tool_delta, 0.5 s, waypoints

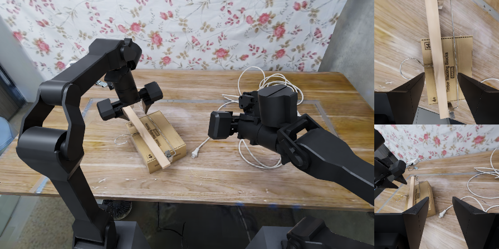R 100 401 399, -46 44 77, 88 34 33, 39. L -170 469 488, 2 99 17, 90 -10 44, 53. Camera 627, -1 73 69, 100 1 0

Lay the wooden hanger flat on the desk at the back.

R463463494517500505491 L484503521512485487495
